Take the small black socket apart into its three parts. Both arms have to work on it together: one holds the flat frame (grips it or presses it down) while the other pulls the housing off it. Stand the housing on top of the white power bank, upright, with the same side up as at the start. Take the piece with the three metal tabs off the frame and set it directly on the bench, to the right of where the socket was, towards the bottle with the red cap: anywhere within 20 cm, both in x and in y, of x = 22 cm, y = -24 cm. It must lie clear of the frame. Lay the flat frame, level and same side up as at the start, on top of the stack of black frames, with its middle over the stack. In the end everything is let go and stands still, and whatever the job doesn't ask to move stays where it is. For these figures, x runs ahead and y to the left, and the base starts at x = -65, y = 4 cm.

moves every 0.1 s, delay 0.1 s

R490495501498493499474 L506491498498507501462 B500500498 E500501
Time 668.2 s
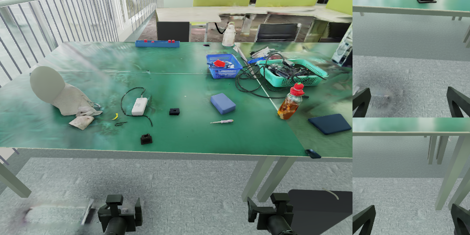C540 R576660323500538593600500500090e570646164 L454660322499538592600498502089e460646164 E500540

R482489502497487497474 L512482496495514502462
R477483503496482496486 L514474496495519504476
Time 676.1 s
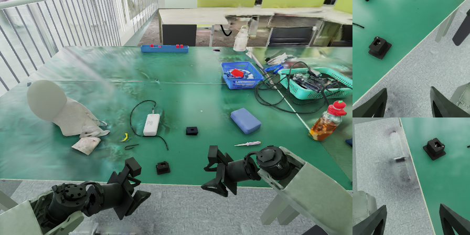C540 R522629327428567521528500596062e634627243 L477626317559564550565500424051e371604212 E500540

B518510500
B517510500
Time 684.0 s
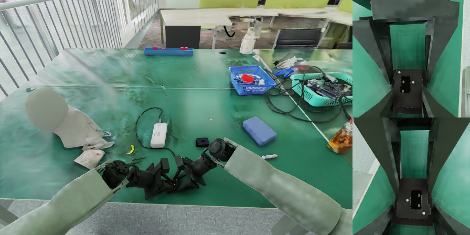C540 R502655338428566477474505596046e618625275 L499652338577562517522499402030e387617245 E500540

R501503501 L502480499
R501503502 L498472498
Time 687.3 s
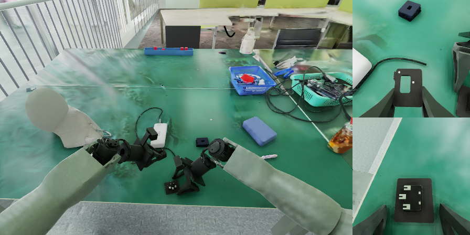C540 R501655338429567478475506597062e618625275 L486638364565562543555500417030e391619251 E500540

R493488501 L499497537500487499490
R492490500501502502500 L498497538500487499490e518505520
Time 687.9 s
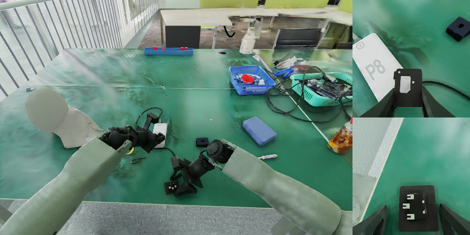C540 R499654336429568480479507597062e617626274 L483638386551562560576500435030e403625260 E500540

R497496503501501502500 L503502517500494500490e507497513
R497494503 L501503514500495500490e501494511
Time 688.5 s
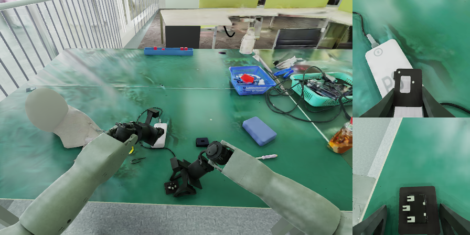C540 R499655336429567481480507598062e617626273 L482640396543562566584500445030e409625265 E500540

R498495502 L502501506e494490509
R498496502 L498498508500498501490
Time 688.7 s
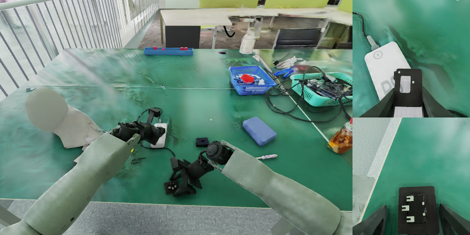C540 R499655337429567481480506598062e617626273 L486641396544562565584498446030e409625267 E500540

R499497501 L490496513502496502490
R499498501 L495499511501496501490
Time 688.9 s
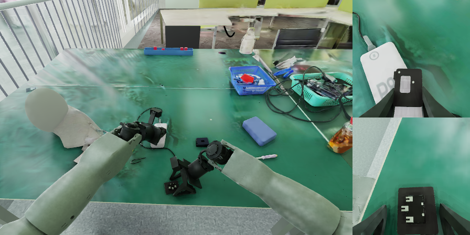C540 R496652328429567479477506597062e616624268 L480639388540562567586499450030e408622257 E500540

L498501507e495491507
L501501503e493490506
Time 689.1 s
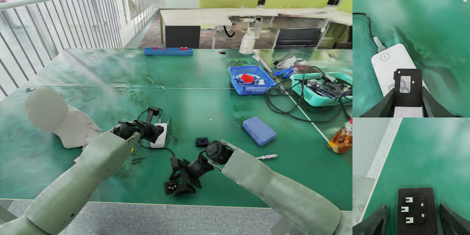C540 R496652328429567479477506597062e616624268 L479639390538562569588500452030e408622257 E500540

L499497503
L492493506
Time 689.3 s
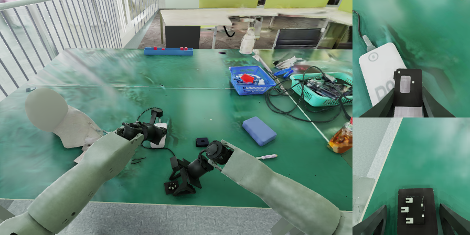C540 R498654337428567481480506598062e617626273 L486643399541563566586498449030e409622270 E500540

L495496504
L498498502
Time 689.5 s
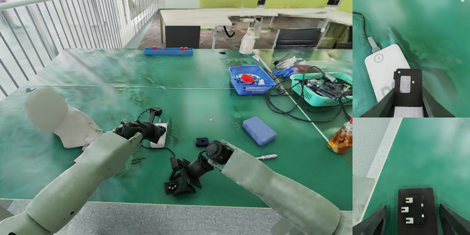C540 R496652328429567479477506597062e616624268 L480640390539562568587499451030e407620258 E500540

L498499501
L499500501
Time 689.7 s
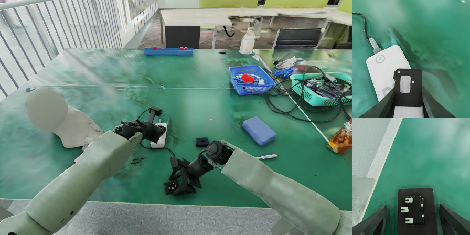C540 R496652328429567479477506597062e616624268 L480640390538562568588499452030e407620259 E500540

hold
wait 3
R500498500500500500460 L497504500
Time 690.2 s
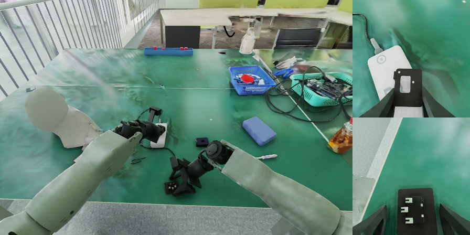C540 R496652328429567479477506597062e616624268 L480639391538562569588499452030e407620259 E500540

R500496500500500500460 L495507500
R501497500500500500460 L495506500
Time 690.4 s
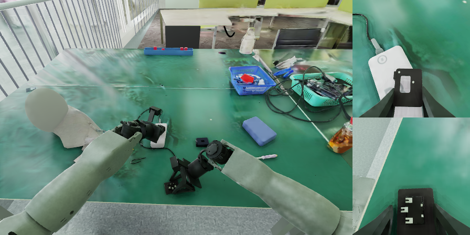C540 R496652328429567479477506597037e616624268 L479639391538562569588500452030e407620259 E500540

R501499500500500500474 L497507500e491492501
R501500499500500499480 L499507500e490490502
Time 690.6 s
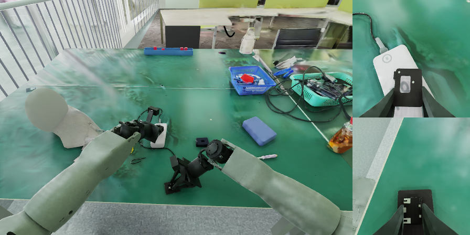C540 R495651328428567479477505597022e616624268 L478640391538562569588500452030e406619259 E500540

R501501499500500499480 L496506500
R501501499500500500480 L494502503
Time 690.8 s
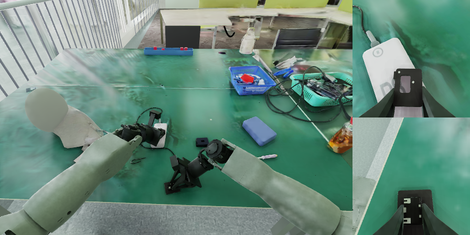C540 R495651328428567479477505597022e616624268 L479644390538563568587499451030e405618259 E500540

L497506501
L500506500
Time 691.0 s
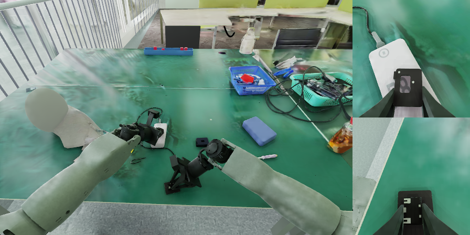C540 R495650328428567479477505597022e616624268 L477643391538562569588500452030e404617259 E500540

L501504499e495495502
L501502499e495494502
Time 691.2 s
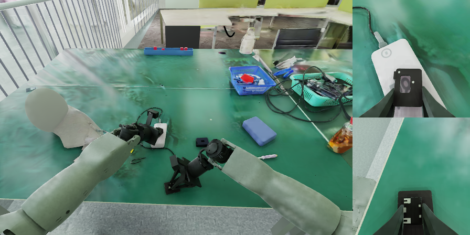C540 R495650328428567479477505597022e616624268 L477644392538561570588500452030e404617259 E500540

L499502499
L499502499
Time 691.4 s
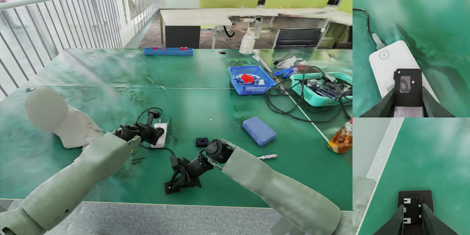C540 R498652337428567481480505598022e617626274 L482646401540561569586500450030e404618271 E500540

L500502499
L501503498
